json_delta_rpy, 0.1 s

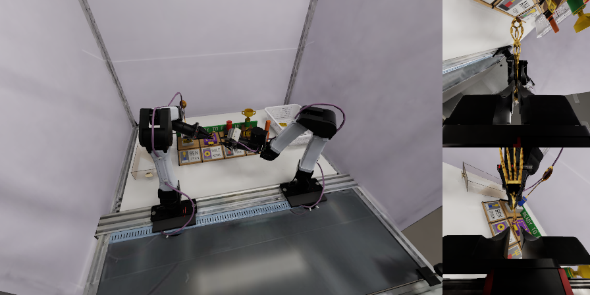R 251 39 166, 52 85 1, 69 -43 58, 24. L 260 99 192, -10 -86 -50, 70 -42 58, 7. Camera -432 176 756, 72 -14 -68, -19 -98 0

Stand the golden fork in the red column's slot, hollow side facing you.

{"left": {"rotation": {"roll": 0.1, "pitch": 0.1, "yaw": -0.1}, "grip": 0.00}}
